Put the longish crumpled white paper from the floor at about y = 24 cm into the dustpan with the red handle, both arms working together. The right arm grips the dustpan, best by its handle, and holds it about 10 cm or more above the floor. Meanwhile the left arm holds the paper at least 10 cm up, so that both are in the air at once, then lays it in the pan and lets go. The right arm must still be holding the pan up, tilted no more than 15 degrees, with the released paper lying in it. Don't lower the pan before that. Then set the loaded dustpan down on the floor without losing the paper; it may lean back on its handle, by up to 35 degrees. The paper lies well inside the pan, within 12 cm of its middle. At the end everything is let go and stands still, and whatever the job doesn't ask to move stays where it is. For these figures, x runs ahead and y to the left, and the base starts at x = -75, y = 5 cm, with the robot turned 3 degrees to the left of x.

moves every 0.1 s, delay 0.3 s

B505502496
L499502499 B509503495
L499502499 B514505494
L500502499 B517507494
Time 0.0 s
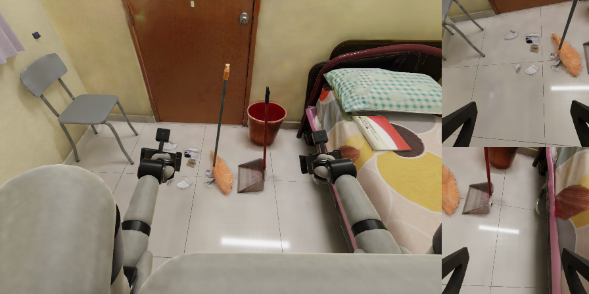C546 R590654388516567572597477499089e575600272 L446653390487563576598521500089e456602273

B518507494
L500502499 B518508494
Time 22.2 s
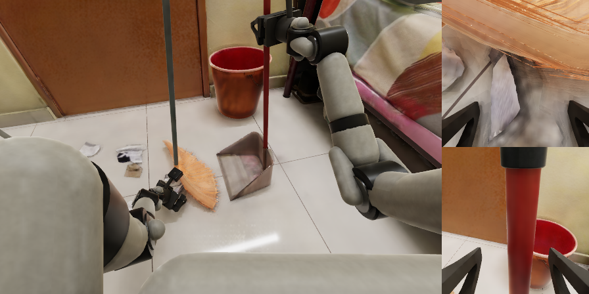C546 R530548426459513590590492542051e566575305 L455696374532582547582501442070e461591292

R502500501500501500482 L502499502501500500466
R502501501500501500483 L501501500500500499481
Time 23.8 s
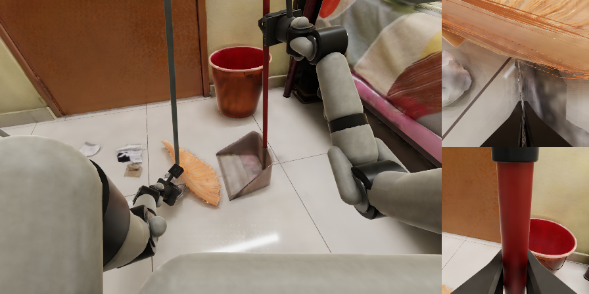C546 R530548426460512591591492541018e565575305 L456693377533581549581502442002e462591293

R500496500 L496499494504500502499
R500492500 L494499486507500502499
R500485500 L485495482505500502498
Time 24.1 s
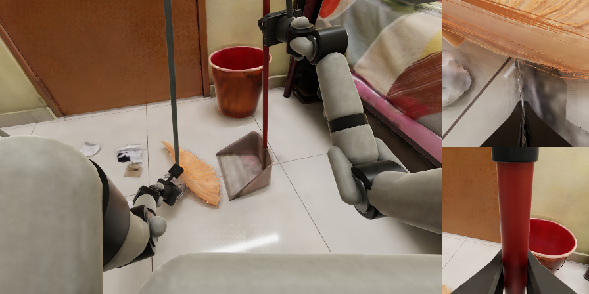C546 R530548426460513591591492541018e565575305 L456693377532581549581503442002e462593291

R500477500501499500490 L477493473
R500467499 L476472478
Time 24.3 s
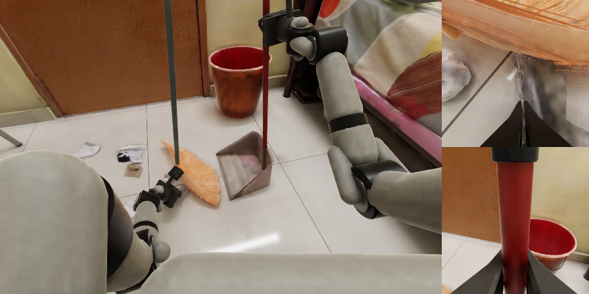C546 R530548426460513591591492541018e565575305 L455693375531579553581507442002e464600281

R500461498 L478452485
R499463496502497500490 L492449492
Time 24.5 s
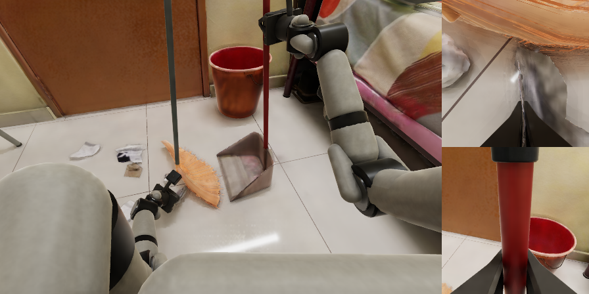C546 R531547427461515591591492541018e565574306 L453693368531578554581508441002e465604272

R498467494502496501490 L504456495e503506471
R500470494502496501490 L509462494e502504475
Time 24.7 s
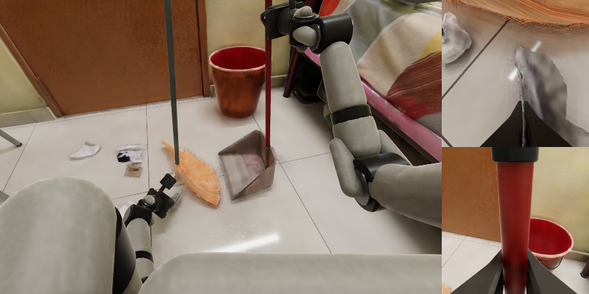C546 R532542427461515591591492540018e565571307 L449686363531579553581507442002e466607263

R501477496502497500490 L509473495
R502477495502497500490 L510474500
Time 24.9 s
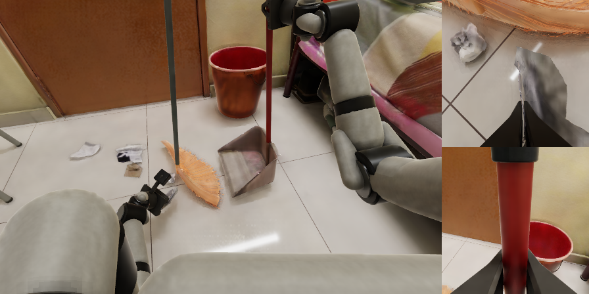C546 R531537426458514590590493543018e566569309 L448677363530578554582509443002e466608257

R502477493502497500490 L518470504
R503473492502497500490 L524463508502501500499
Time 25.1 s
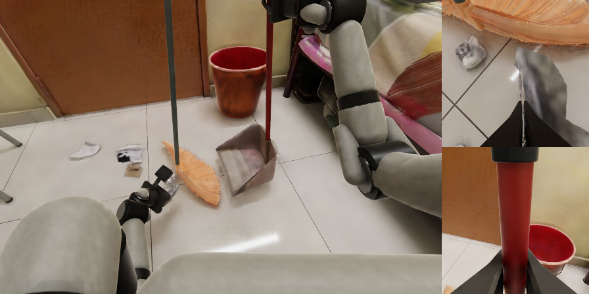C546 R531534426457514589589493544018e566567309 L451673361531578554581508442002e467609253

R501477494502497500490 L514472508
R501477492502497500490 L515476511501501500499
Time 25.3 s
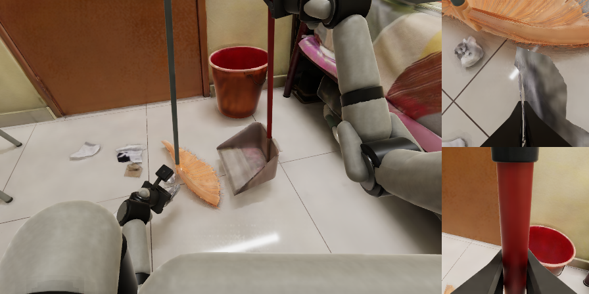C546 R532532425455515588589493546018e567566310 L455668360530579553581508442002e468609250

R502477490502496500490 L521476514
R505475488502496500490 L529469519502502499499
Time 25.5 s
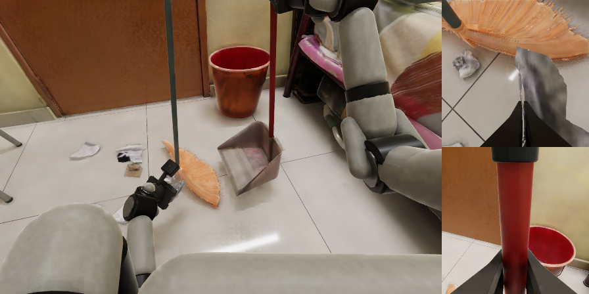C546 R532528424454514588588493547018e568564310 L459663361531579553581508442002e469610250

R505478491503498500490 L517474517
R503481489502496500490 L515475520
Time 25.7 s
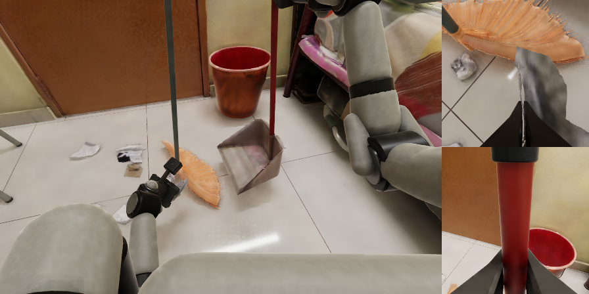C546 R532526423452515586587493549018e569563310 L464662360531580551581506441002e470610250

R504483487501494500490 L521476522502501501499
R506481485502494500490 L530473526503503500499
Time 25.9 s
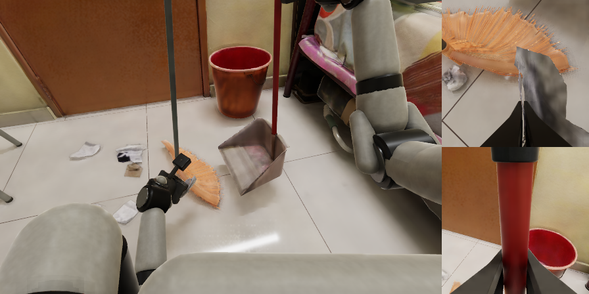C546 R533524422451514586586493550018e570562310 L468659362533580550580505440002e471610251

R506483489503497500490 L517477523503501500499
R504486487502495500490 L517483519502501500499
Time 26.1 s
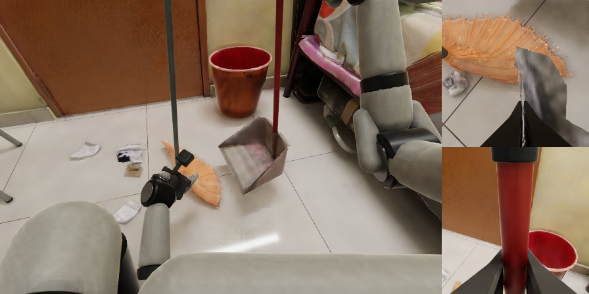C546 R534522419447515584584493554018e572562310 L474656364533580550580504440002e471609254

R505488484501493500490 L523484519501502500499e499496519
R508487482501493500490 L532482521e500495523
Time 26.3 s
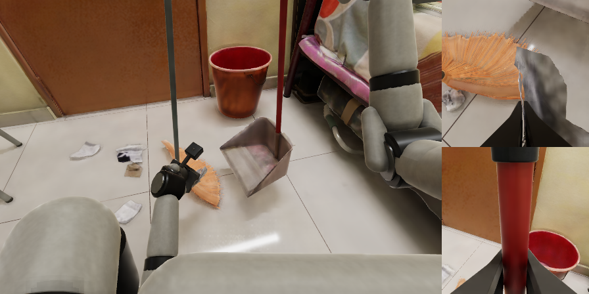C546 R535520418446514583583493555018e573561310 L478652368534579550579505439002e472609256

R507490488502496500490 L517481521503501500499
R504492489501496500490 L518484519502501500499
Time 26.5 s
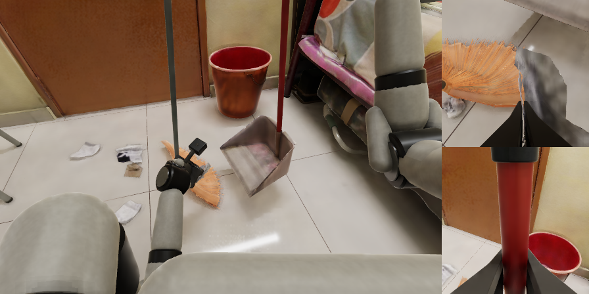C546 R536518415441514580580493560018e576561309 L484652369536580548578503437002e473608260

R504493487501495500490 L524488517501501500499
R505490485502495500490 L534485519502502500499
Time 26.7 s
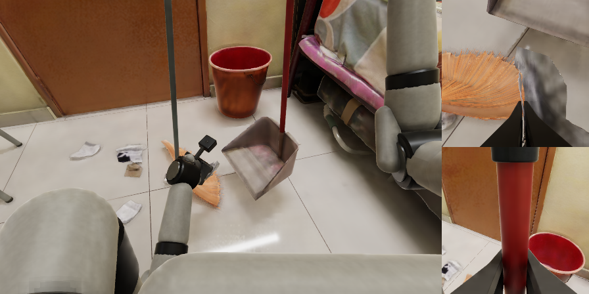C546 R538517413440514579579493561018e578561308 L490649373537580548577504436002e473608262

R505492490502497500490 L520484518503501500499
R503494492 L519487515
